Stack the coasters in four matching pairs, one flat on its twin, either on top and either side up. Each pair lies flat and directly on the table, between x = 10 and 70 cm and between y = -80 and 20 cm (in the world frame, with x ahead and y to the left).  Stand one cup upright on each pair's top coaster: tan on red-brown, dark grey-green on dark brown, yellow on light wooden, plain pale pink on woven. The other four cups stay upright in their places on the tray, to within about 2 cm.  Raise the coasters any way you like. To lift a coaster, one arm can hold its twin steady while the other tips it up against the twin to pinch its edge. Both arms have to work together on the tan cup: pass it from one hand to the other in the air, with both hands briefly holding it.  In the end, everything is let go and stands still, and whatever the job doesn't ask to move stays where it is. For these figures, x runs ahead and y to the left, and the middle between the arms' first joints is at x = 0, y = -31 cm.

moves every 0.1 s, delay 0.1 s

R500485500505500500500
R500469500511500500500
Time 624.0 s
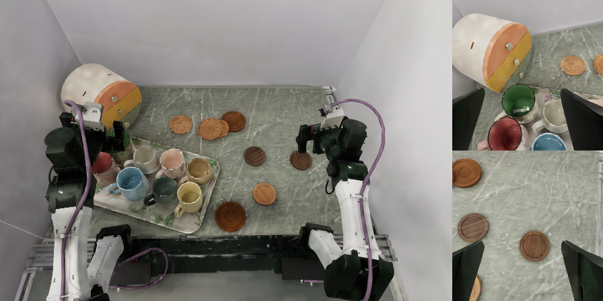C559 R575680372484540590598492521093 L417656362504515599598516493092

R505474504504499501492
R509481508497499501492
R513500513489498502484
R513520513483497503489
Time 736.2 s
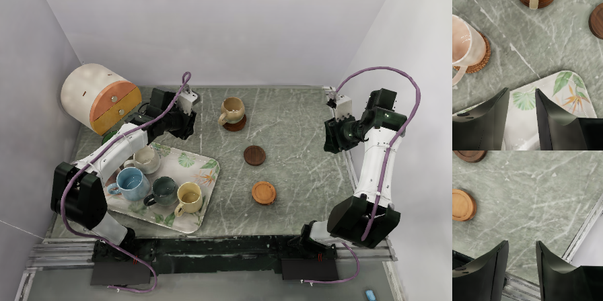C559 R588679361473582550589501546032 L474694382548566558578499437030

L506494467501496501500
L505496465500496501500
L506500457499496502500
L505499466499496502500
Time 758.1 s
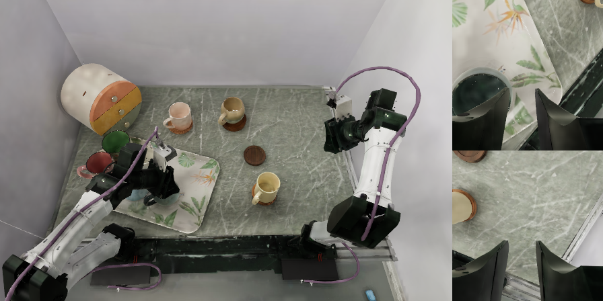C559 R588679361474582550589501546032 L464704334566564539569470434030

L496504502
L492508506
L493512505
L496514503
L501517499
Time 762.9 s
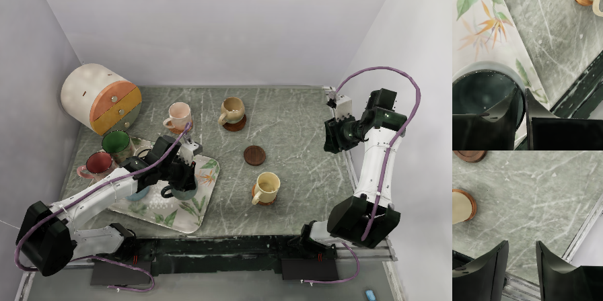C559 R588679361474582550589501546032 L480709338561573529570467437006

L540466541513497493495
L551467544513498493495
L544466540513498492495
L544464541514497491495
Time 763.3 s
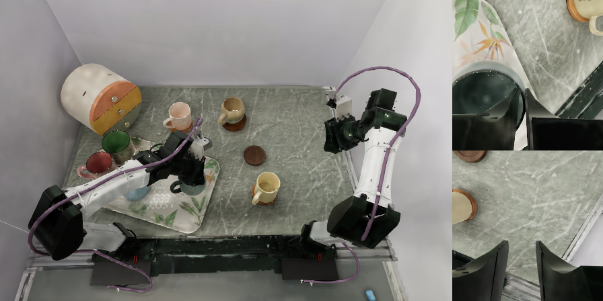C559 R588679361474582550589501546032 L489710343560575529570468437006

L545463543514497491495
L552464546514497491495
L545465541513498491495
L545465541513498491495
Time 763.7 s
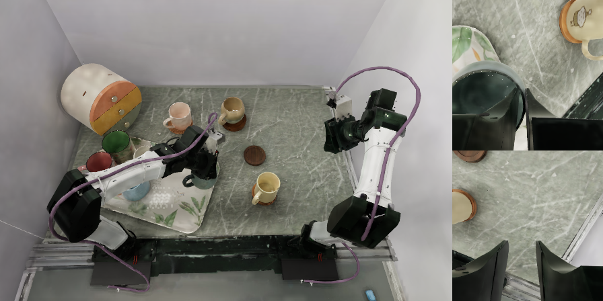C559 R588679361474582550589501546032 L499710349560574530571468436006

L546464540512498491495
L553464544512498491495
L545466538512498492495
L544467537512498492495
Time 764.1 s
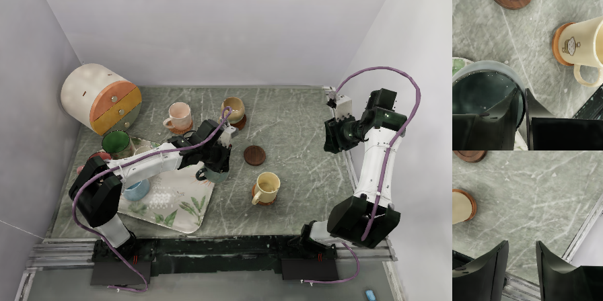C559 R588679361474582550589501546032 L509709355560574530570469436006

L544467537512497492495
L551466541511497492495
L543467536511498492495
L541470534510498493495
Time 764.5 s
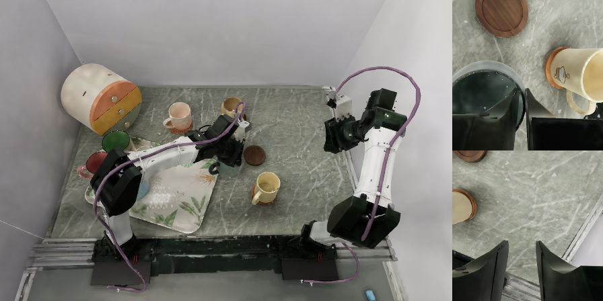C559 R588679361474582550589501546032 L522710362561572532570469436006

L537471532509498494495
L539470533510498493495
L537471531510498493495
L528471525509498493495
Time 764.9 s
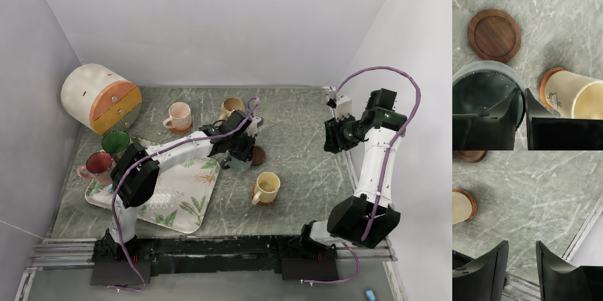C559 R588679361474582550589501546032 L531711367561572532570469436006

L523472523509498494495
L520473522509498493495
L519473522509498493495
L518474521509498493495
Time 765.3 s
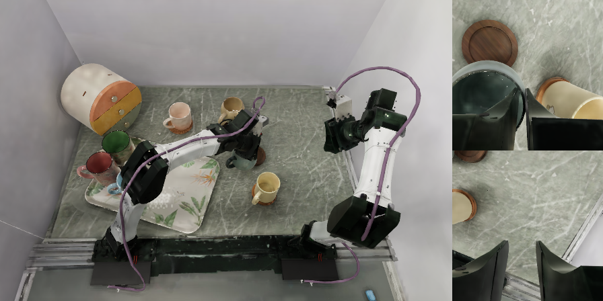C559 R588679361474582550589501546032 L534713368561573532571469436006

L519473522510499493495
L519471522510499493495
L520471522511499492495
L518471521510499492495
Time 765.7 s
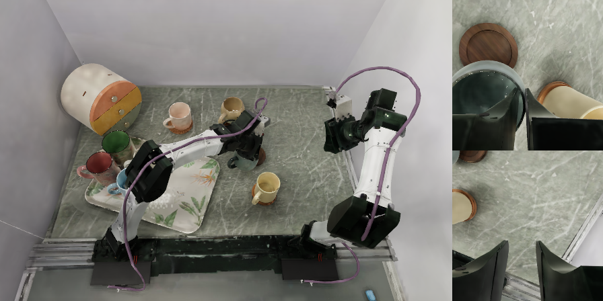C559 R588679361474582550589501546032 L536715370560573532571469436006

L515471519510499493495
L514471518510499493495
L514471518510499493495
L513471518510499493495
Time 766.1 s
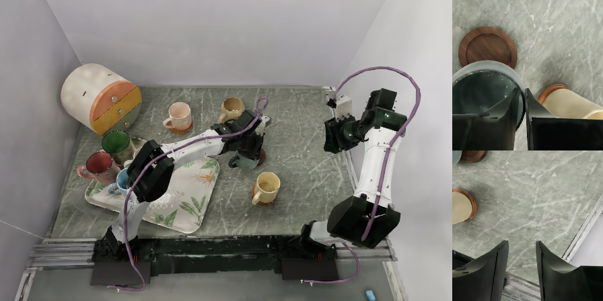C559 R588679361474582550589501546032 L536715370560573532571469436006

L513471518510499493495
L512472517509499493495
L511474514508499493495
L507481510506500495495
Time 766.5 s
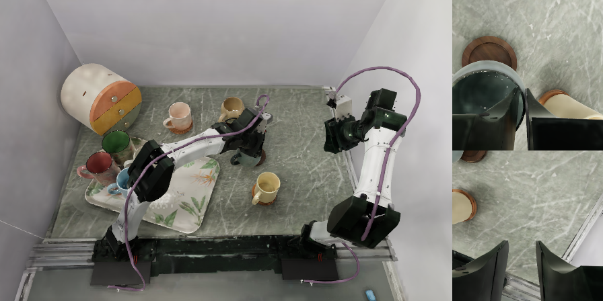C559 R588679361474582550589501546032 L539710373563568537570470436006

L503490505503500498495
L499495501
L498497500
L498499499
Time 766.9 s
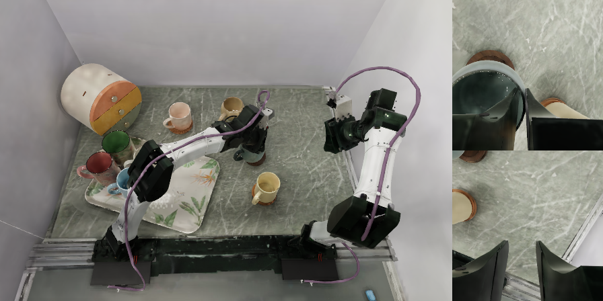C559 R588679361474582550589501546032 L540708375564566539570470435006

L498500499
L498499499
L498500499
L498500499
L498500499
L498499499
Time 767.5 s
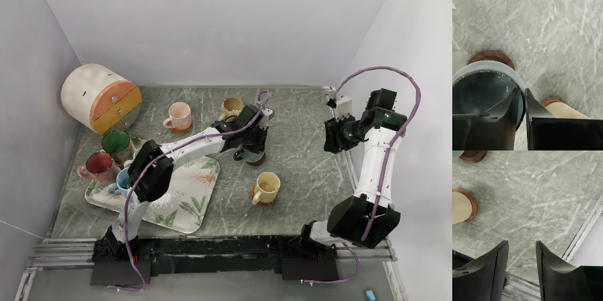C559 R588679361474582550589501546032 L540708375564566539570470435006

hold
hold
L500498500
L500498500
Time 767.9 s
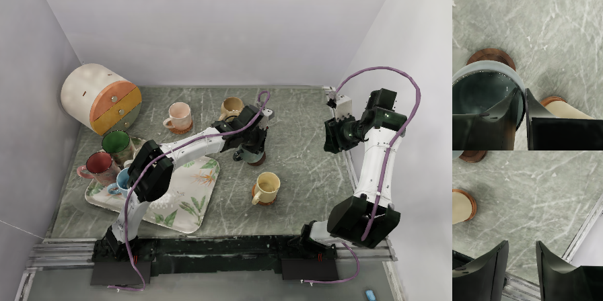C559 R588679361474582550589501546032 L540709375564567538570470435006

L500498500
L507500506501500502495
L514501511501500505495
L515503512501500505495
L512518509500500506495
L505535501497500508495
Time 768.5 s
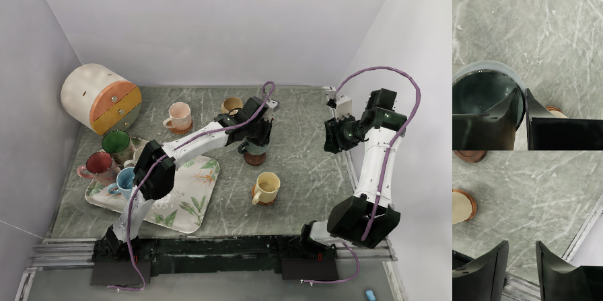C559 R588679361474582550589501546032 L545701380565563542570472434006

L502542497496501509495
L503538497497501507495
L502530496498501505495
L502525496499500503495
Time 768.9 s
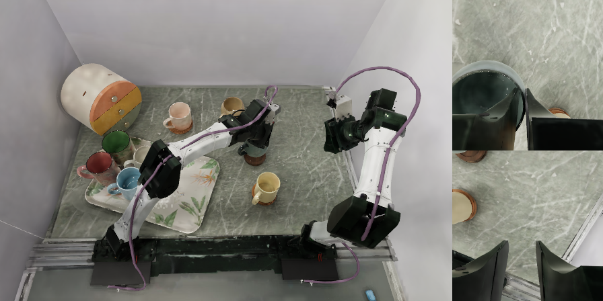C559 R588679361474582550589501546032 L544708380562568540571474434006

L502525497
L502525497
L502527496498500503495
L501528496498500503495
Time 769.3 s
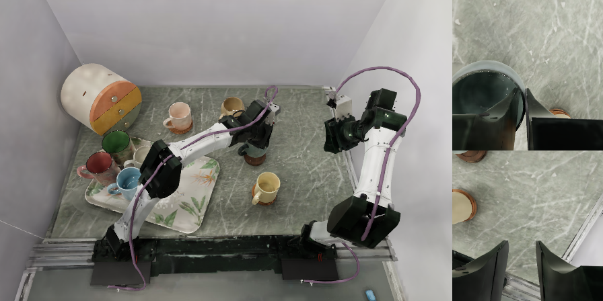C559 R588679361474582550589501546032 L545708380562567540571474434006

L501529496498500503495
L501530496498500503495
L501529496498500503525
L502527496498500503525
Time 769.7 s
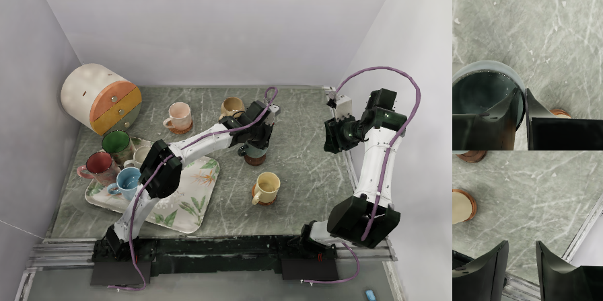C559 R588679361474582550589501546032 L545709380562567541571474434008

L501526496498500503522
L499529493497501504500
L497531492496501505500
L496532492495500506500
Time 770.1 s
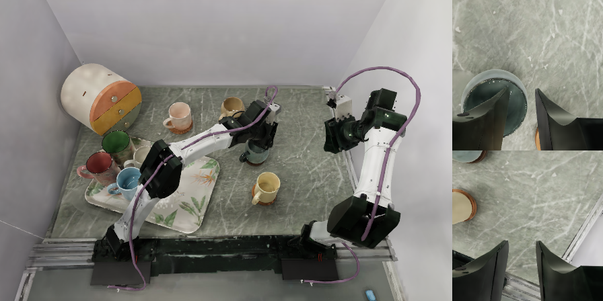C559 R588679361474582550589501546032 L546709381564565542570474434030

L496527493496500505500
L497520496497500504500
L497515497497500503500
L498509500
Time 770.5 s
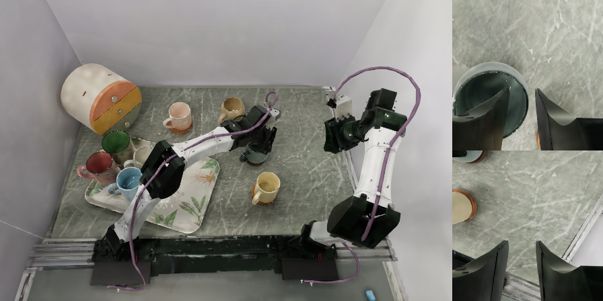C559 R588679361474582550589501546032 L545714379561568540571474434030

L498503500
hold
L499498500
L499498500
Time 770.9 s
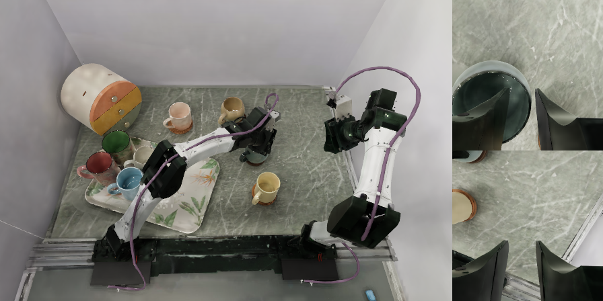C559 R588679361474582550589501546032 L545716379561569539571475434030

L499498500
L499498500
L499497500
L500497501
L500497501
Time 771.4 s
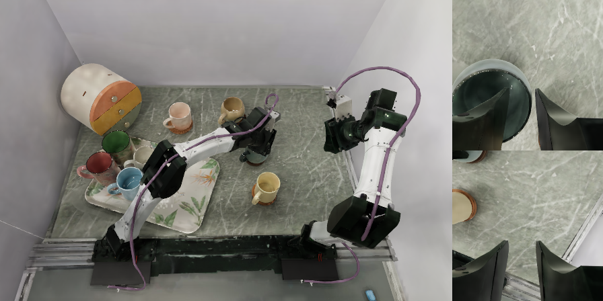C559 R588679361474582550589501546032 L545716379560570539571475434030

L500497501
L498479503503500497500
L496461506504500494500
L484447499506499494500
L474432492507499495500
L463433486508499495506
L458442485509499496506
L454462485509498498500
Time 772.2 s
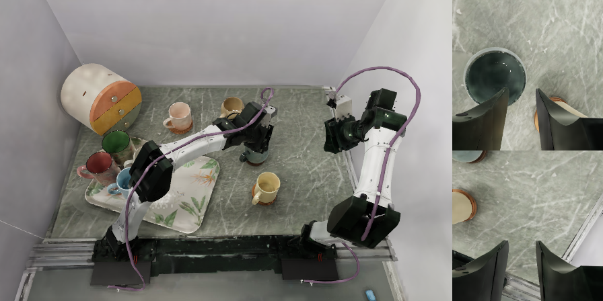C559 R588679361474582550589501546032 L537700373563566541570474434035

L467480493508498500500
L470484495508498500500
L469482495509498499500
L460480490510498499500
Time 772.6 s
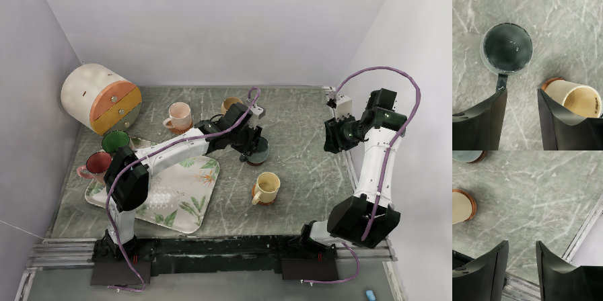C559 R588679361474582550589501546032 L528698369561566543571477434036

L468475494510498497500
L469471495511498496508
L469475495511498497508
L460483490510498499506
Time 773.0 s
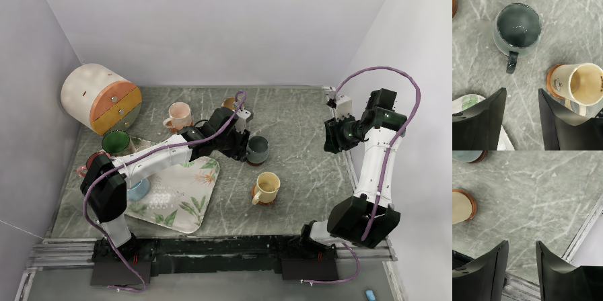C559 R588679361474582550589501546032 L516694363561563547572480433043

L468485494509498499500
L468482494510498499500
L467482493510498499500
L460487489509497500500
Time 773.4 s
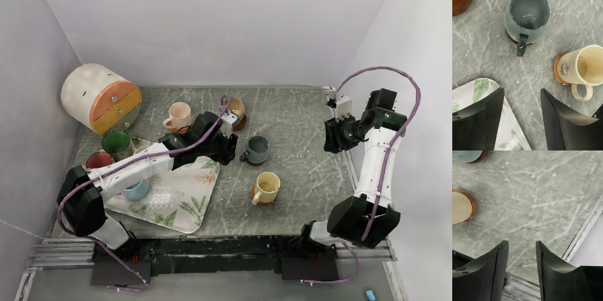C559 R588679361474582550589501546032 L507691359561561550572484433043

L467487493508497500500
L467486492508498500508
L464490490508498501508
L456496485507498503505
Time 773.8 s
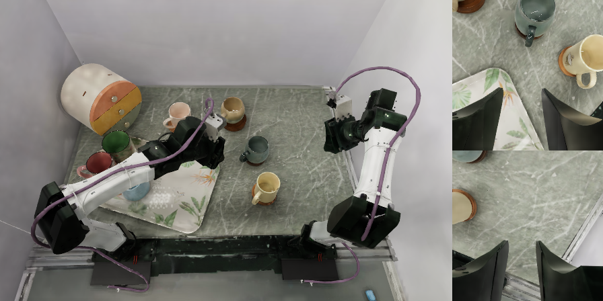C559 R588679361474582550589501546032 L496686355561557555573487433051

L464496489506498502500
L465493489506498502500
L464496488505498503500
L457500484505498504500
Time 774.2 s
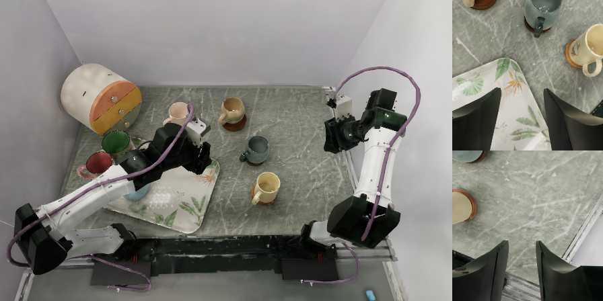C559 R588679361474582550589501546032 L486683350560553560574490434051

L465500487504498504500
L465499486504499504507
L468502486503499504507
L466506486502499505506
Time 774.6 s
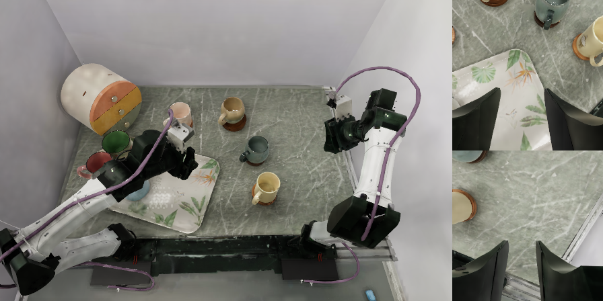C559 R588679361474582550589501546032 L475680346558550564576494435057

L469504485502500504500
L480504489502501503500
L485507491501502503500
L488509492500502504500
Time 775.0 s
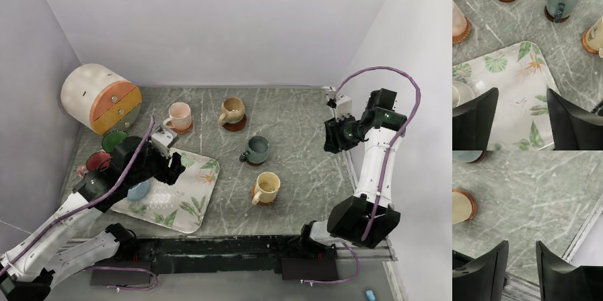C559 R588679361474582550589501546032 L467678342557547567577497437058

L488507493500502503500
L489506494500501503500
L490505494
L491506495
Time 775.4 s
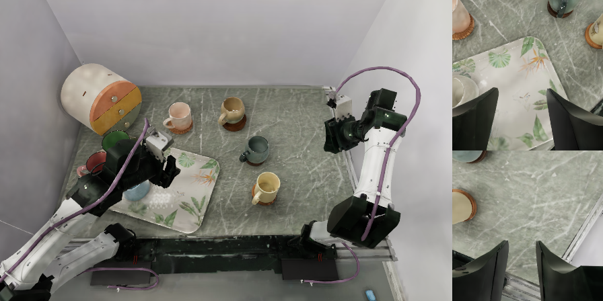C559 R588679361474582550589501546032 L463677340556548568578499437058

L491506495
L492505495500502502500
L495505496
L498506497
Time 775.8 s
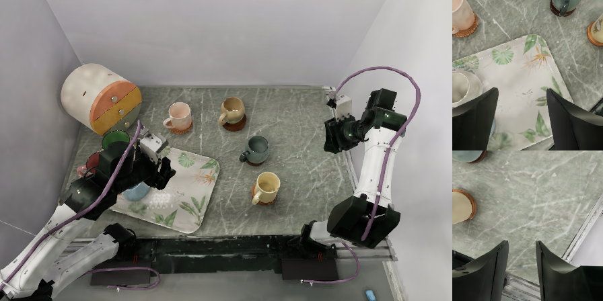C559 R588679361474582550589501546032 L460677339556547568578499437058

L500507499
L500506499
L500506500
L500506500
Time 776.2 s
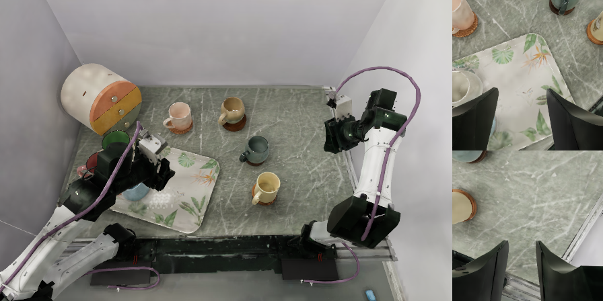C559 R588679361474582550589501546032 L460677339556547568577500436058

L500505500
L501502500
hold
hold
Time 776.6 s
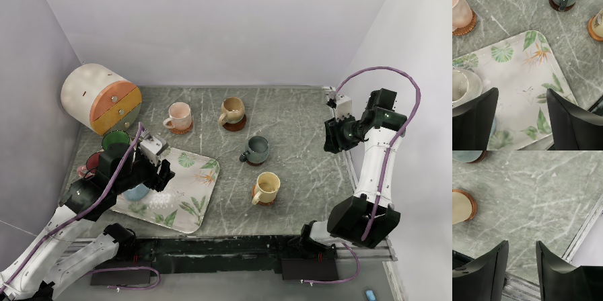C559 R588679361474582550589501546032 L460678339556549567577500436058

hold
hold
hold
hold
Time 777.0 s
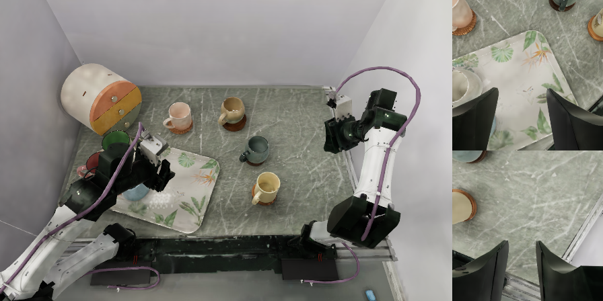C559 R588679361474582550589501546032 L460678339556549567577500436058

hold
hold
hold
hold
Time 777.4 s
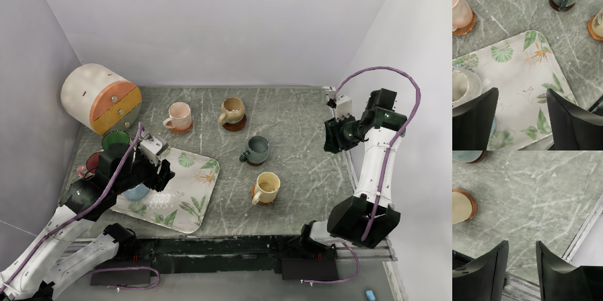C559 R588679361474582550589501546032 L460678339556549567577500436058

hold
hold
hold
hold
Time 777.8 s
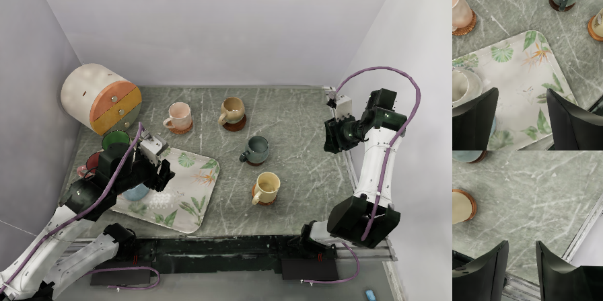C559 R588679361474582550589501546032 L460678339556549567577500436058

done
